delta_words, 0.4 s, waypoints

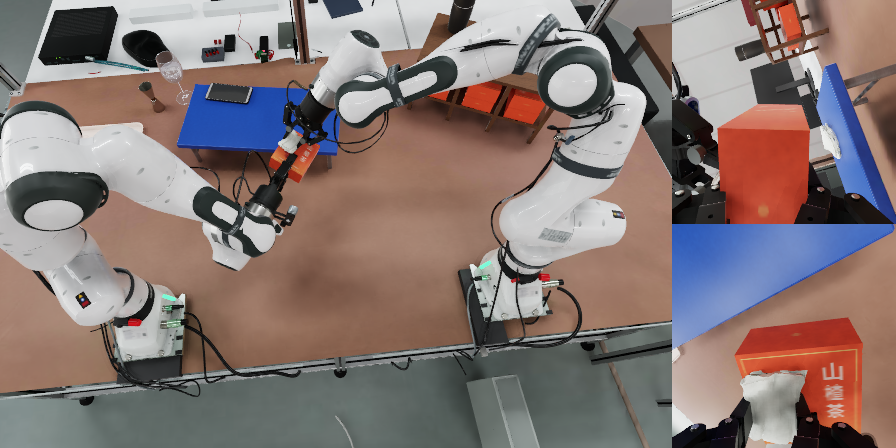R -140 864 676, -54 83 -13, 75 40 -53, 37. L -149 913 641, 43 1 90, -29 95 13, 50. Camera 1136, -2 90 43, 100 2 0

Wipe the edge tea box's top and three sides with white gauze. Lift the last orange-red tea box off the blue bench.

R left 28 up 13 away 13 ccw 5 close 37 L right 13 down 6 near 14 cw 3 tipleft 2 close 39
